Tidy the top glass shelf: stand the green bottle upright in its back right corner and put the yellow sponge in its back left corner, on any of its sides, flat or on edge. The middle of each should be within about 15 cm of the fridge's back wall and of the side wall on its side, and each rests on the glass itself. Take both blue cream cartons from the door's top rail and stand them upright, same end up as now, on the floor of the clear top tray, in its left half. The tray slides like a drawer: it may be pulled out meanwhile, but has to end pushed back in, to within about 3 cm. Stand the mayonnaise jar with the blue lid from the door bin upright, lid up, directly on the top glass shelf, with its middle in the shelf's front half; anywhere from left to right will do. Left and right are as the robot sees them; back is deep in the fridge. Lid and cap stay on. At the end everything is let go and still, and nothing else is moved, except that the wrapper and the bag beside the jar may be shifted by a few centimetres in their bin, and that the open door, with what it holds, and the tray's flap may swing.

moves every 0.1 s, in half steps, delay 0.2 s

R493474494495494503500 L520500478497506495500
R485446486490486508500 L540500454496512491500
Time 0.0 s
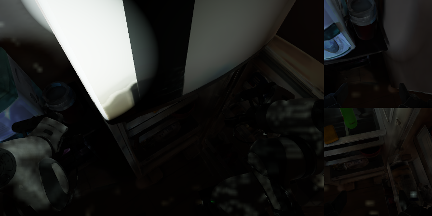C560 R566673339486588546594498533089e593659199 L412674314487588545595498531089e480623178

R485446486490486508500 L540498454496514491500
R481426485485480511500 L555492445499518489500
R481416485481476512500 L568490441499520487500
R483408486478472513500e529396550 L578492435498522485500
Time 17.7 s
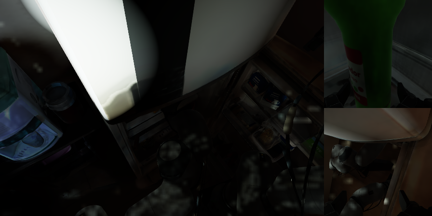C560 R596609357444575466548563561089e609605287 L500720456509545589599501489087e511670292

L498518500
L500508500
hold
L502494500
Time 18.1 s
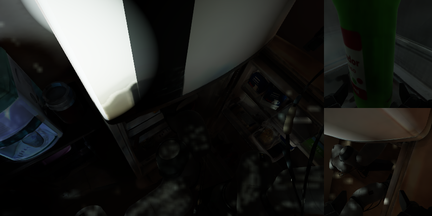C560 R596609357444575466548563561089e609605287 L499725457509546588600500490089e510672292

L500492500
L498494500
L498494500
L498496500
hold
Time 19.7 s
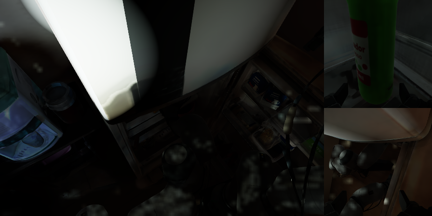C560 R596609357444575466548563561089e609605287 L498725451507545589600501492089e515671287

L498514399487484503500
L498510392485478501500
L494504389484474498500e516412442
L494500400484476496500e506410452
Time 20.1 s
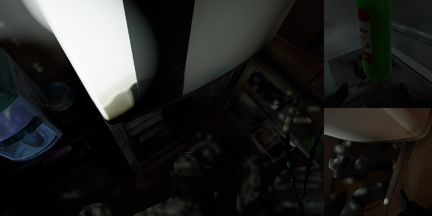C560 R596609357444575466548563561089e609605287 L497725439499547588600503499089e521667279

L493494395485474494500
L490488390485472492500
L492490399486476490500
L497488394484476488500
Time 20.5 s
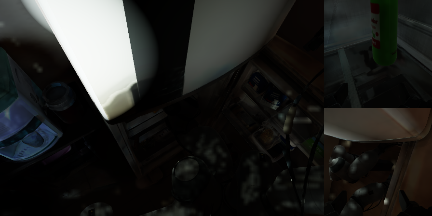C560 R596609357444575466548563561089e609605287 L495724427486550585599505513089e522658273

L496486392484474488500
L497486404484478488500
L501476405487478486500
L498474401486478490500
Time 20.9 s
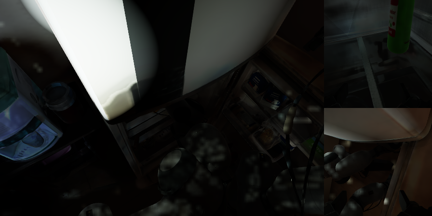C560 R596609357444575466548563561089e609605287 L493724414473554580596504529089e516643274

L497486404485480492500
L501500397485478494500e486460474
L498504399484480496500e502474466
L501504403486480497500
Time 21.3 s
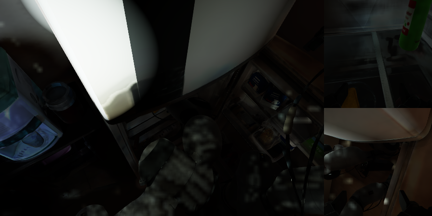C560 R596609357444575466548563561089e609605287 L491720403466558574591499542089e508632276

L507500432492488500500
L508498444494492501500
L504500451494492501500
L497504454493492502500
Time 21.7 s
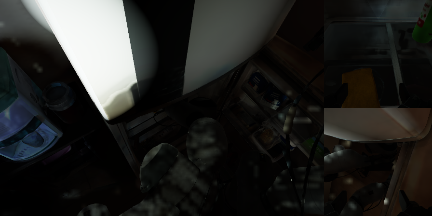C560 R596609357444575466548563561089e609605287 L491720391460562567585498552089e509630271

L498504458495494505500
L502506467497496505500
L505508472497496505500
L505508472497496505500
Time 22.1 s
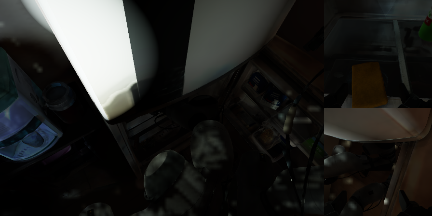C560 R596609357444575466548563561089e609605287 L490720385458564564582497557089e511630268

L504506476496498507500
L507502481496498507500
L509504488498500508500
L510504494499502506500
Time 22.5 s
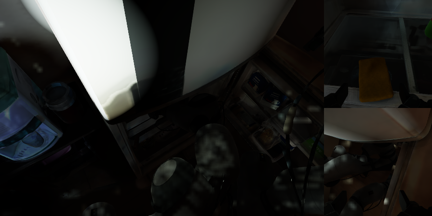C560 R596609357444575466548563561089e609605287 L489720381455565561579497561089e515632264

L509504496499502506500
L509504498497504505500
L509504498497504505500
L509504498497504505500
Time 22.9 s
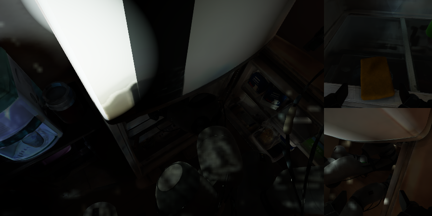C560 R596609357444575466548563561089e609605287 L489720380454565561579497562089e517634262

L509502498
L507502498
L505504497
L501504496
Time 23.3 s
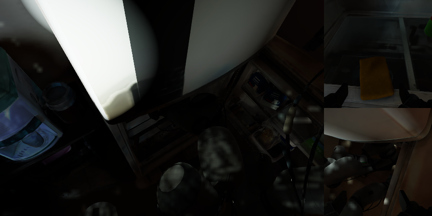C560 R596609357444575466548563561089e609605287 L490720380454564562580500560089e517634262

L499504496
L499504496
L501504494
L501504494
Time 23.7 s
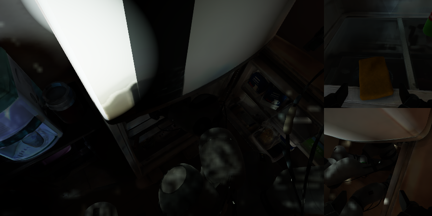C560 R596609357444575466548563561089e609605287 L490720380454563562581501559089e518635262

L503506495
L494516507497498495500
L485528521494498492500
L478540530492498492500
L477550535492498490500
L487542530494500490500e466492553
L496540526496500491500e468492546
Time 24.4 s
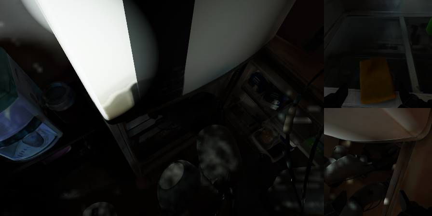C560 R596609357444575466548563561089e609605287 L487722382453565560580502560089e517636265

L504532526498504493500
L507512522501506496500
L504502524502506499500
L504498526504508499500
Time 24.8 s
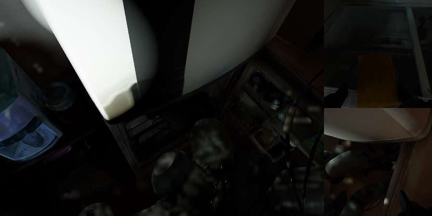C560 R596609357444575466548563561089e609605287 L485730383454569556578501562089e514637271

L504496526504508501500e480486516
L502496525504508501500e480486516
L503496521502508499460
L504496516500506498460
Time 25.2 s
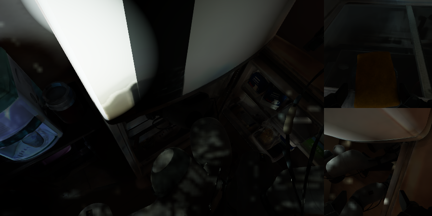C560 R596609357444575466548563561089e609605287 L485731384454568557578501562089e514637272

L503498511499506498460
L498502508498506500460
L500506508498506500460
L498508508498506500460
